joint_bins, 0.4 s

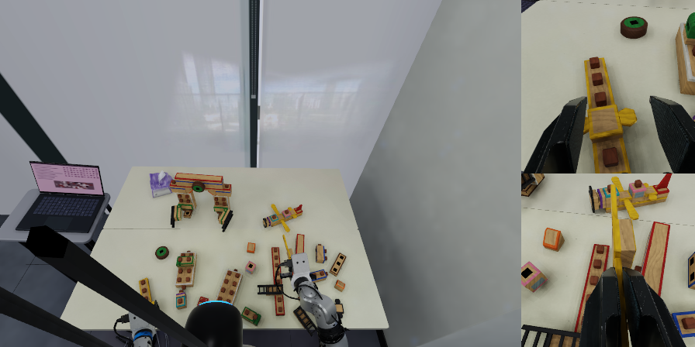R joints -14 -51 -27 -35 90 71 -32, 302 -208 154, 85 14 -50, 16 -99 -1, 5. L joints 39 30 24 -50 -43 29 17, 201 282 73, 89 26 -38, 26 -96 -6, 49. Camera -62 -68 1000, 68 -4 -73, -3 -100 2

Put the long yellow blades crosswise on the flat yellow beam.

129 129 128 127 128 128 129 0 134 123 130 117 112 138 148 155
